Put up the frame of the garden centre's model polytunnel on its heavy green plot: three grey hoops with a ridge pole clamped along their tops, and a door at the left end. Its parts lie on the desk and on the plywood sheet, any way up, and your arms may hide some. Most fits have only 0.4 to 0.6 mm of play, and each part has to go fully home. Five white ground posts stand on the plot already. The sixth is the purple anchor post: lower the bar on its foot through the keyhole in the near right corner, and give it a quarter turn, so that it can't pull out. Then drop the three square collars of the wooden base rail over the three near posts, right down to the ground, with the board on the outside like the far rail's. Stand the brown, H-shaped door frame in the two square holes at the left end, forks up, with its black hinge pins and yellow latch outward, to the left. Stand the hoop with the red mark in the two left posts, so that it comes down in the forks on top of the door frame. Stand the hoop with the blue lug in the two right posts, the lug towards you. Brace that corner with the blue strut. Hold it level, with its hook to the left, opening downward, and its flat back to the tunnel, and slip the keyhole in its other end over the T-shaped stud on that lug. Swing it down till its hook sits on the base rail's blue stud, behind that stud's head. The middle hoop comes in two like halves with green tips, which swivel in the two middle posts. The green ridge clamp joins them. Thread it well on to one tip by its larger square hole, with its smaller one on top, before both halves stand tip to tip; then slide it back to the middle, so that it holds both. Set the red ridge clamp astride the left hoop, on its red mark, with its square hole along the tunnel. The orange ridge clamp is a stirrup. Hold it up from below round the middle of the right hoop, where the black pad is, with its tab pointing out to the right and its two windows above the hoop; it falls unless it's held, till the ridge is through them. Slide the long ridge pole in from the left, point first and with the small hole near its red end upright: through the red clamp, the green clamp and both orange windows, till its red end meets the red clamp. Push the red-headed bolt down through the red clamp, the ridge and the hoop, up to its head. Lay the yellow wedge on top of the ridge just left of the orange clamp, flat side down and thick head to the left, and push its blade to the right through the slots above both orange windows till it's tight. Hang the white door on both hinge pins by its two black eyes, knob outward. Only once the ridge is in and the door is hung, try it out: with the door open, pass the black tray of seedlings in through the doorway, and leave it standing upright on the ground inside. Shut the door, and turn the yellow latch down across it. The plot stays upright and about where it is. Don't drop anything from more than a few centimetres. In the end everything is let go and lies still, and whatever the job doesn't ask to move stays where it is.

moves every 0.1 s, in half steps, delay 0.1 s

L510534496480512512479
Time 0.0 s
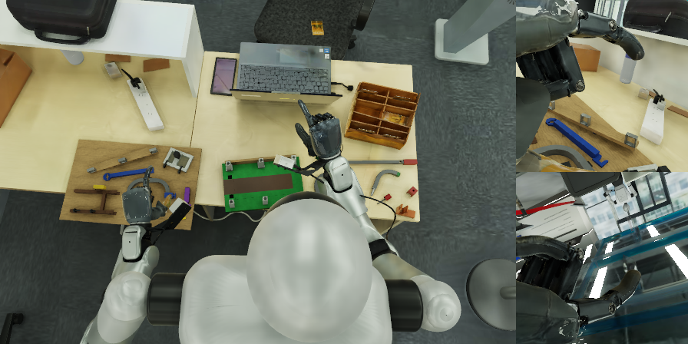C572 R530745369452516586497401516092e577771276 L428788336526568568547553429096e408762230

L522566494461524521479
L523574492455528527491
L521572495457528528500
L521572495457530528500
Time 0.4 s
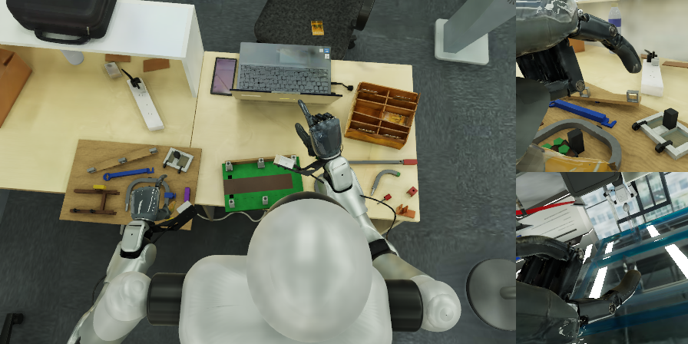C572 R530745369452516586497401516092e577771276 L433802334524587542528535411075e403760234

L520574497457530528500
L521572502458528529500e492508568
L520570504458528529500
L513536510477516515500
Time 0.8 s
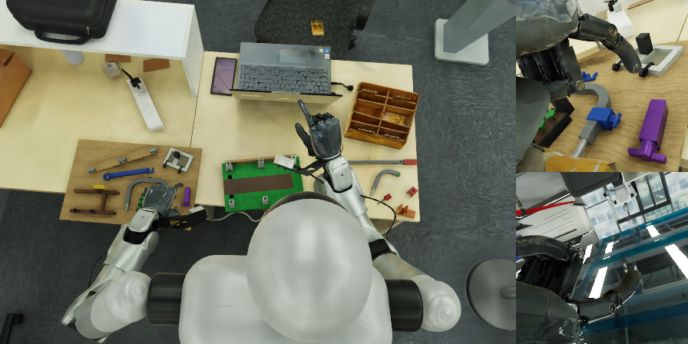C572 R530745369452516586497401516092e577771276 L438819331510599506503506400075e399761245

L503502514497504503500
L500496504
hold
hold
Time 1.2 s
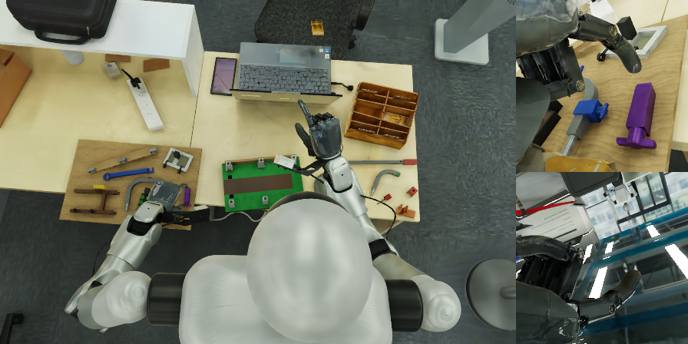C572 R530745369452516586497401516092e577771276 L439821332506600500498500400075e400762251

hold
L500504511501500503500
L500508517
L501508520
L502506516502502501500
L502504512
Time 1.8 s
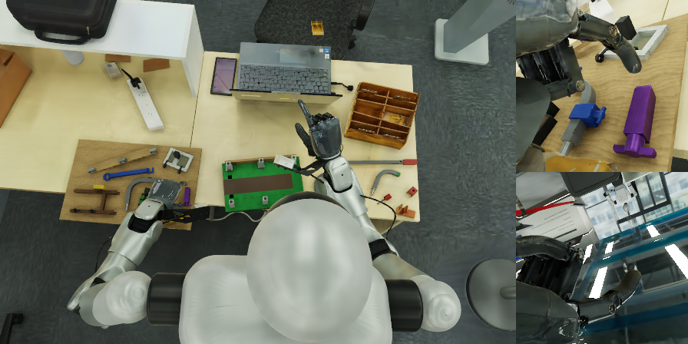C572 R530745369452516586497401516092e577771276 L438823335505600500498500400075e401762253

L503506510
L503508510
L503508508501500503500
L503508508
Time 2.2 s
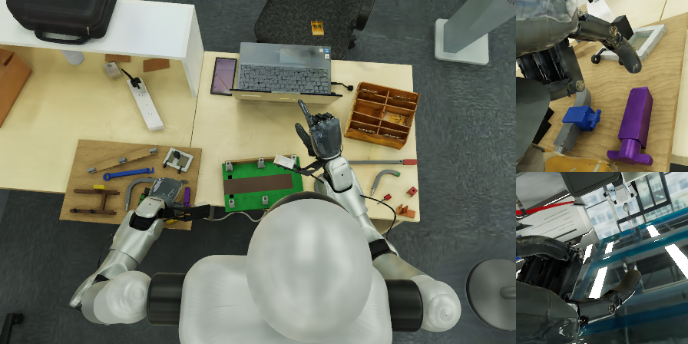C572 R530745369452516586497401516092e577771276 L438824337505600500497501400075e402763254

L502504505
L500500504
hold
hold
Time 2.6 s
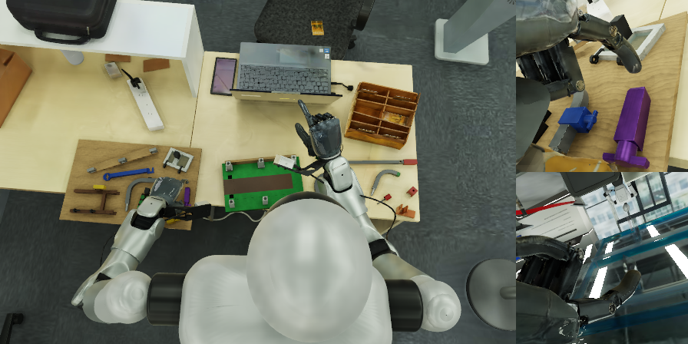C572 R530745369452516586497401516092e577771276 L438825337504600501498501400075e402763255

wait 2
L502506501
L502510501
L503512499
L502510501
L502508501
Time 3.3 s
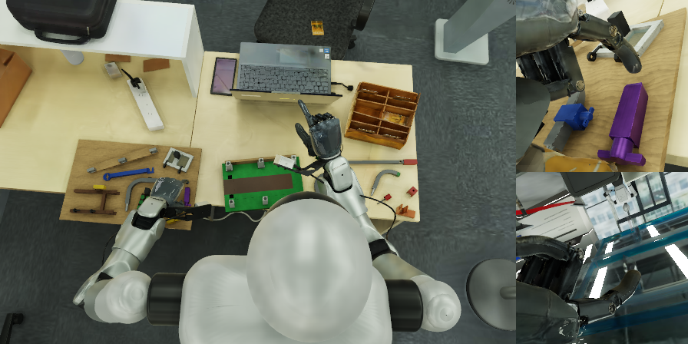C572 R530745369452516586497401516092e577771276 L438827337504600501498501400075e403764256

L502504501
L500504500500502500495
L500504500500502500495
L500500500
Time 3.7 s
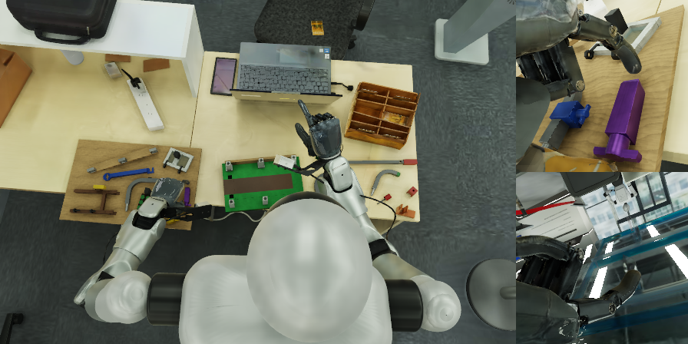C572 R530745369452516586497401516092e577771276 L439827337504600501497501400073e403764256

hold
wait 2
L498500499500500500492
L498502499500500500492
L500502500500500500460
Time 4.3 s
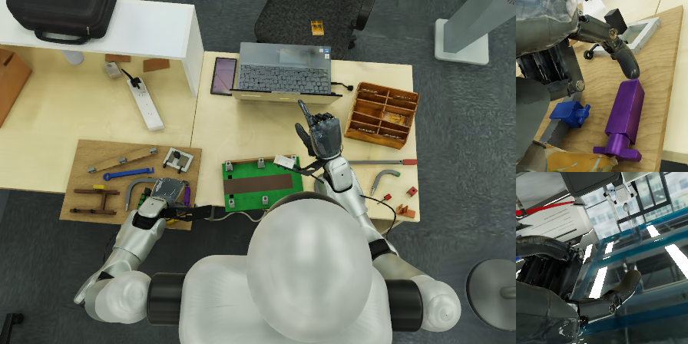C572 R530745369452516586497401516092e577771276 L439827337504600501497501400065e403764256

L500502500500500500460
L500500500500500500460
L500500500500500500460
L500500500500500500460
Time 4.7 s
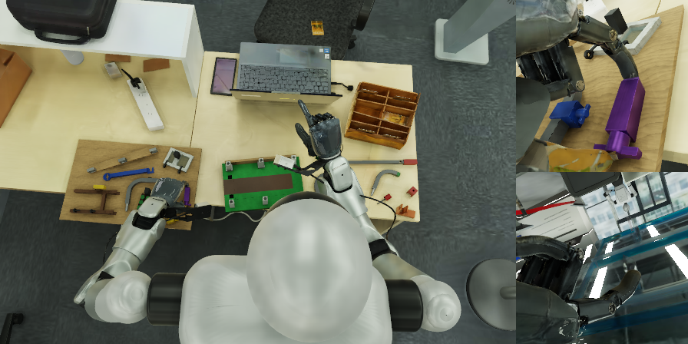C572 R530745369452516586497401516092e577771276 L439828338504600501497501400061e403764256

hold
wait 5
R498520484480488501460 L501480498
R496540466461474502460 L503460499
R496548455455468499463 L537448500507514498490
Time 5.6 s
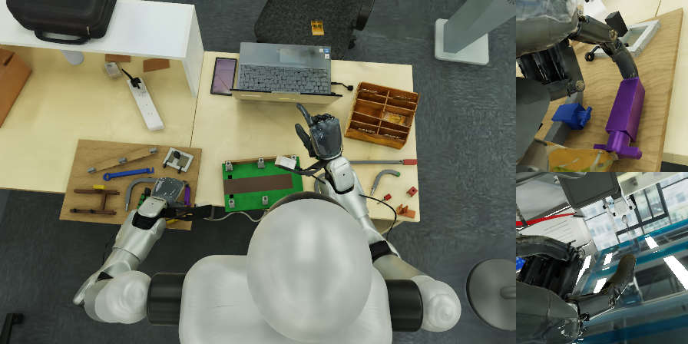C572 R529748367447524581496403526061e579772275 L439825337504600501497501400061e403764256

R496548455455470499483 L571446500514528497490
R496546455454470501493 L591444499517536496490
R496546455454468501500e543502489 L592442502517538496490
R497546458455470499500e540500497 L594442503517538496490
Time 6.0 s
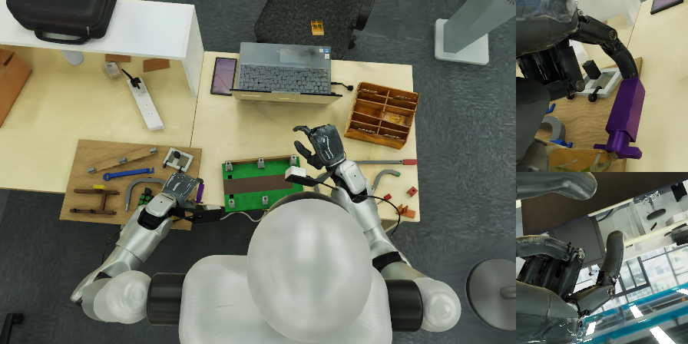C572 R528758358431547555488418555032e587774269 L453815337507599508477510403061e402763257

R498548461456470498500 L593442505517536496490
R498544461455470499500 L595440503517536494490
R500544461454470501500 L597440504519536495490
R498544462454470501500 L597440504519536495490
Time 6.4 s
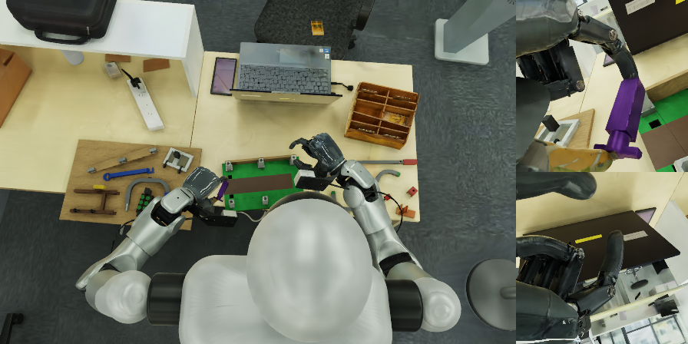C572 R527768349422560519473440575032e593774270 L472804336513598517453521414061e404763264

R498548462453470499500 L599440505517538494490
R500546463455470499500 L598438507517538496490
R500546463454472501500 L598438507519536495490
R499548465452472501500 L598438507519536495490
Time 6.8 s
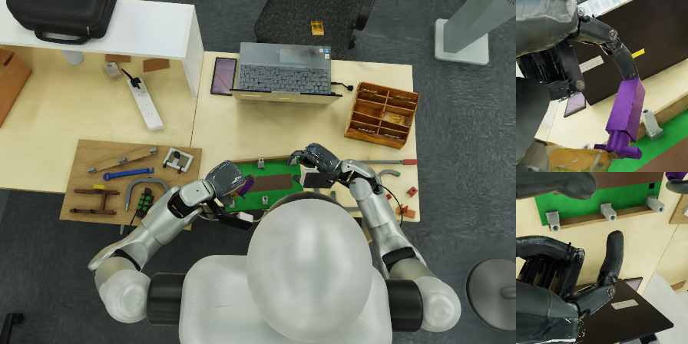C572 R526777341422559481455467583032e595772273 L492793336521595524433531432061e410764274

R497548464452470501500 L599438505517536494490
R497526480474482500500 L560458507512522496490
R500506496494494500500 L522480504505506498490
hold
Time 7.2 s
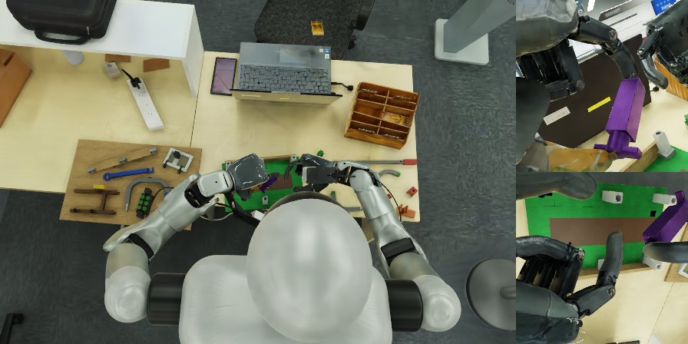C572 R526784335427551455442488581032e595770277 L506784337528592528423539450061e418763284

hold
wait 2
R483486515
R467472530
R455468532501502503500
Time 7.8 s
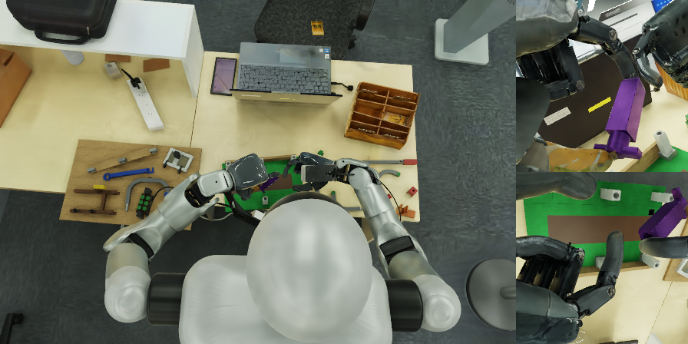C572 R524783337427551455442488580032e594770279 L506784337528592528423539449061e418763284

R459476527
R475486514
R482500502
R480512490
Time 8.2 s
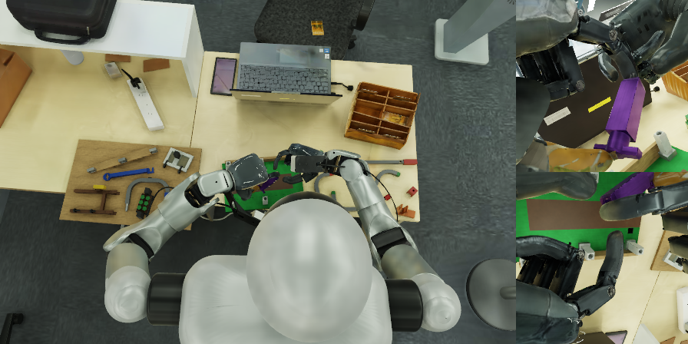C572 R518779341426550455442487581032e588768283 L506784337528592528423539449061e418763284

R484510492
R486508492
R488510493
R487510490
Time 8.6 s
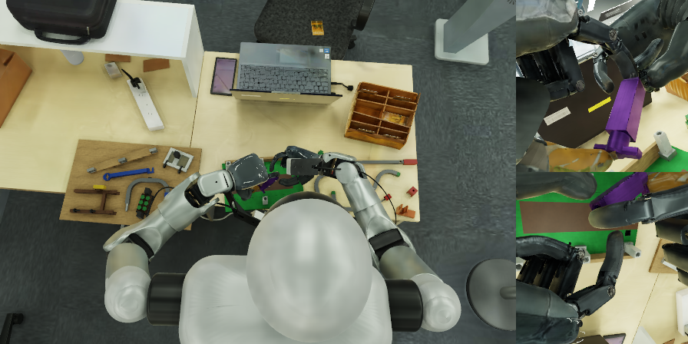C572 R515781339426550455443487581032e587768282 L506784337528592528423539449061e418763284

R490508494
R489508496
R490508494
R488508493
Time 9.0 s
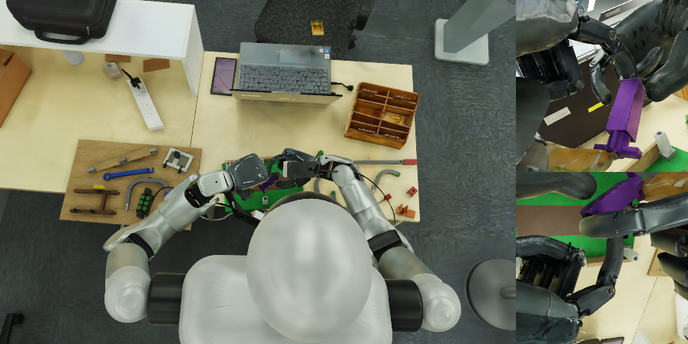C572 R513782338426550455443487581032e586769282 L506784337528592528423539449061e418763284

R490506494
R493504495
R496502499
hold
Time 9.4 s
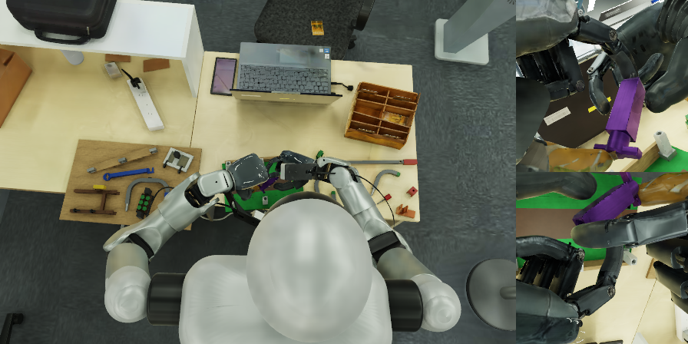C572 R512783337426550455443488581032e585769281 L506784337528592528423539449061e418763284

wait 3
R500502500503500499487
R500502500503500499487
R500500500500500500477
R500500500500500500483
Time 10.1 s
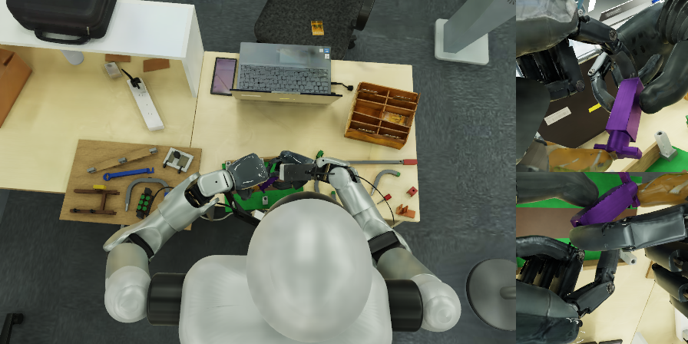C572 R511783337426551456442487581017e585769281 L506784337528592528423539449061e418763284

R500500500500500500489
R500500500500500500489
R500500500500500500489
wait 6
L501500498500502500519
L501500498500502500519
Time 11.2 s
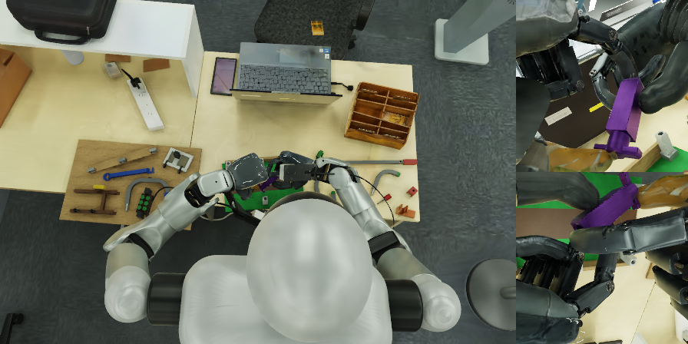C572 R511783337426551455442487581015e585769281 L506784337528592528423539449061e418763284

L501500498500500500516
L498500506500498500505
L499500504
hold
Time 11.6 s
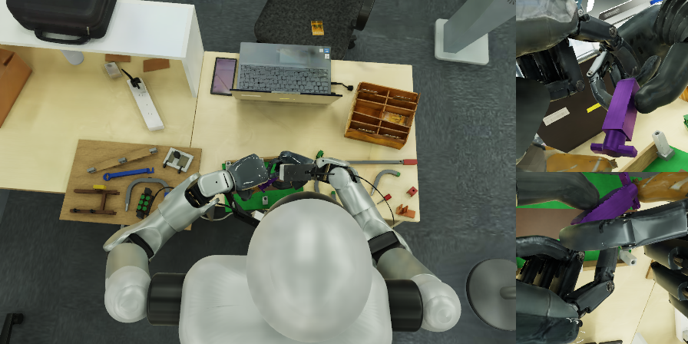C572 R511783337426551455442487581015e585769281 L507784337528592528423539450071e418763284

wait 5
L496490499
L493480495
L490468492
L485462490
L490476494
